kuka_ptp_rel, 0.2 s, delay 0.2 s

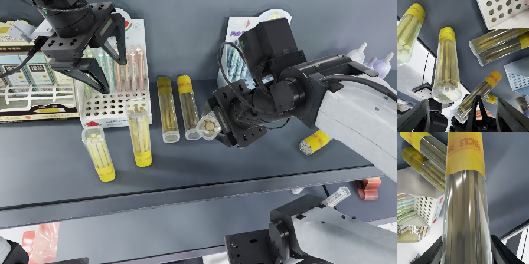R joints 16 54 40 -45 -15 82, 217 -122 126, 41 39 -83, -76 -35 -54, 40. L joints -24 98 103 -91 20 -88, 264 49 225, -8 -33 -94, 89 -44 8, 63. Camera -85 -10 546, 55 -16 -82, -17 -98 8

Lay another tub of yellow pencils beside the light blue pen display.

R: PTP_REL {A1 2.09, A2 2.56, A3 -0.43, A4 2.90, A5 3.57, A6 -6.49}
R: GRIP(0.0)
L: PTP_REL {A1 0.24, A2 -0.22, A3 -0.96, A4 0.43, A5 0.92, A6 -1.18}
L: GRIP(63.2)
